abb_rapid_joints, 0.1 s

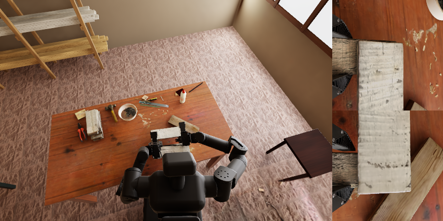R joints -56 -42 74 -113 -127 29 -77, 410 -74 62, 33 7 -94, 17 -99 -1, 60. L joints 3 16 -15 -130 86 61 89, 378 146 61, 55 9 -83, 16 -99 0, 62. Camera -113 45 1391, 52 1 -86, 1 -100 -1
T_ROB_R: MoveAbsJ [-55.7,-42.2,74.4,-113.4,-126.8,28.9,-77.1], vmax, fine, tool0;
T_ROB_R: g_MoveTo 60.1;
T_ROB_L: MoveAbsJ [2.7,16.1,-14.7,-130.2,86.4,61.5,88.8], vmax, fine, tool0;
T_ROB_L: g_MoveTo 62.5;

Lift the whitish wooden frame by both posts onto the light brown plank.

T_ROB_R: MoveAbsJ [-56.8,-43.4,75.7,-113.2,-127.7,25.3,-77.6], vmax, fine, tool0;
T_ROB_R: g_MoveTo 19.5;
T_ROB_L: MoveAbsJ [-3.7,16.1,-16.0,-124.7,88.6,64.7,87.3], vmax, fine, tool0;
T_ROB_L: g_MoveTo 21.3;
